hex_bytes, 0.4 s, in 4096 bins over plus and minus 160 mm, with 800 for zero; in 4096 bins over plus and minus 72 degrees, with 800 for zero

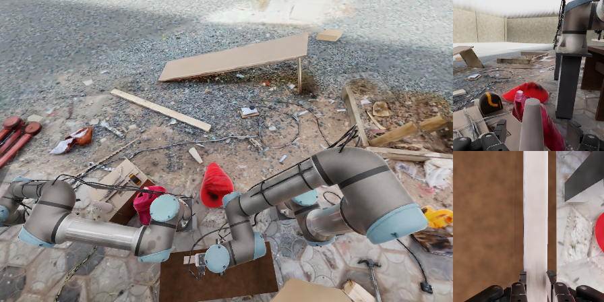R -45 975 -18, 0 100 1, -10 -1 100, 26. L -851 1086 222, 93 28 25, 27 -3 -96, 74. Camera 1471, -2 89 46, 100 2 0

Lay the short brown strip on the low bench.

7FE800859800800800FF180080080080080080026D
